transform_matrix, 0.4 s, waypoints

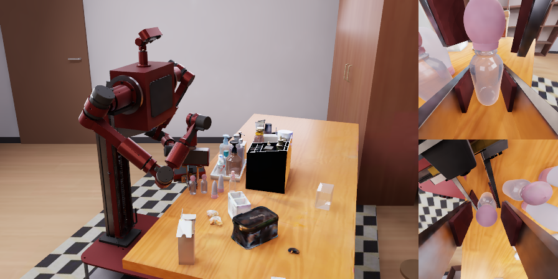R 288 -104 89, 1 0 -100, 98 21 1, 38. L 289 -106 41, 54 -80 -26, -83 -56 -1, 29. Camera 944 -1679 903, -32 88 -34, 94 34 0
right matrix: -0.208 0.978 0.008 0.288 0.978 0.208 -0.004 -0.104 -0.005 0.008 -1.000 0.089; gripper: 0.038
left matrix: 0.138 -0.829 0.542 0.289 -0.215 -0.559 -0.801 -0.106 0.967 -0.007 -0.255 0.041; gripper: 0.029

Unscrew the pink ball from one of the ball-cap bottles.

right matrix: -0.208 0.978 0.008 0.288 0.978 0.208 -0.004 -0.104 -0.005 0.007 -1.000 0.089; gripper: 0.000
left matrix: 0.135 -0.829 0.542 0.289 -0.218 -0.559 -0.800 -0.106 0.967 -0.010 -0.256 0.041; gripper: 0.000
